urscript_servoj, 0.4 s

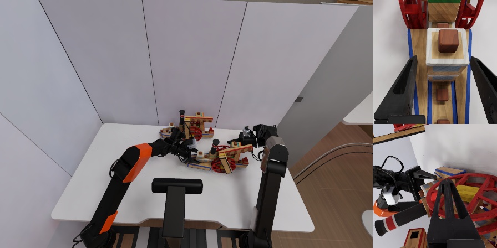R joints -13 135 -117 66 67 11, 446 -267 109, 21 89 -41, -22 -36 -91, 0. L joints -38 132 -98 7 -44 33, 358 -96 76, -3 -87 -50, -100 1 3, 59. Camera -100 -13 808, 70 -1 -72, 3 -100 4
servoj([-0.2207, 2.3573, -2.0490, 1.1559, 1.1766, 0.1869]) # right
rq_move(255) # right
servoj([-0.6716, 2.3070, -1.7114, 0.1218, -0.7643, 0.5779]) # left
rq_move(100) # left

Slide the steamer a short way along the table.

servoj([-0.6956, 2.3434, -1.7321, 0.0802, -0.7386, 0.5445]) # left
rq_move(97) # left
